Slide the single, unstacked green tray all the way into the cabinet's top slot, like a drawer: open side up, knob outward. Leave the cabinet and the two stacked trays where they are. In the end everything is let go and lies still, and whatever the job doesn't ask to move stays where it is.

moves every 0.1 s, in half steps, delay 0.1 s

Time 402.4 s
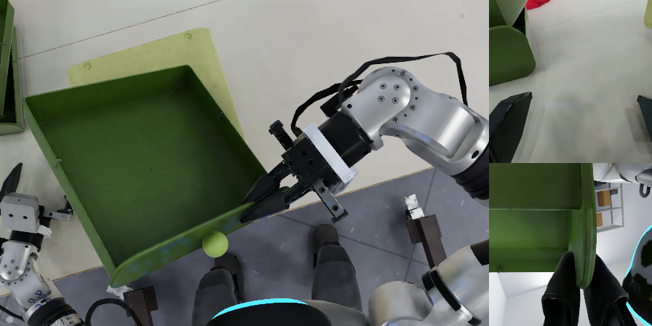C580 R493622257422526443554484418003e566615257 L412703284512525596598515484082e439679211

R454472451481478503498
R459476456484480501498
R460474454484480501498e455498526
R456476451482478501498e446500527
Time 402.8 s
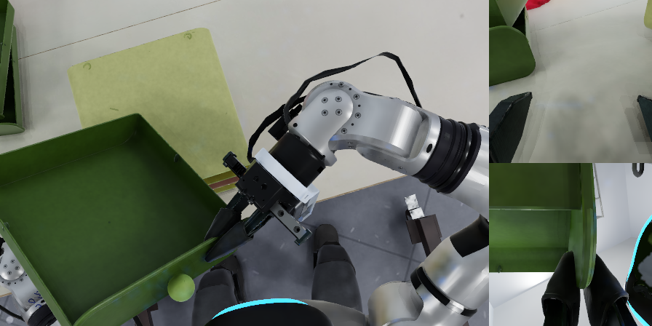C580 R484618247432518429566475430003e557613262 L412703284512525596598515484082e439679211

R469482460484482499498
R476484465484484497498
R476486465483482495498
R479494458479478492498
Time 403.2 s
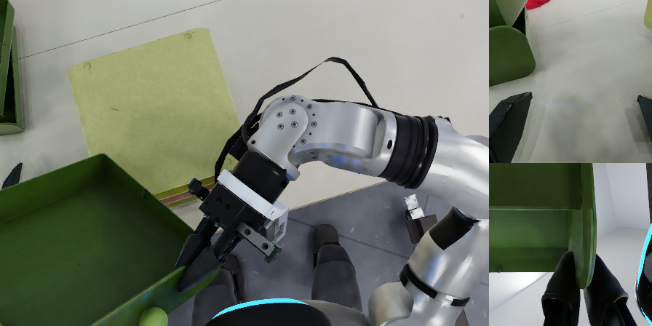C580 R478616240441511420574467442003e550613265 L412703284512525596598515484082e439679211

R491496462477480490498
R501500472478484486498
R505506470481484480498
R508510477488492475498
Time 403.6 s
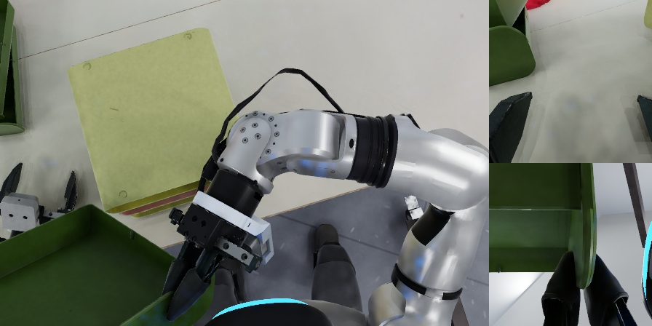C580 R477615234452501412578454457003e544614267 L412703284512525596598515484082e439679211

R509516483493498470498
R512520490500502467498
R513520494504506468498
R514518499508508469498
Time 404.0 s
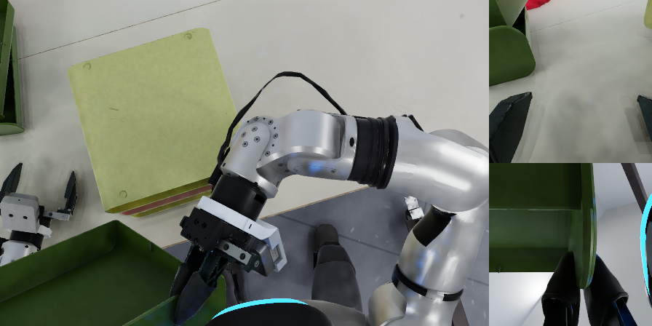C580 R479617233452503412570441460003e544613267 L412703284512525596598515484082e439679211

R516516499507508471498
R521516498510508469498
R523514496509508471498
R525512494509506471498e517488485
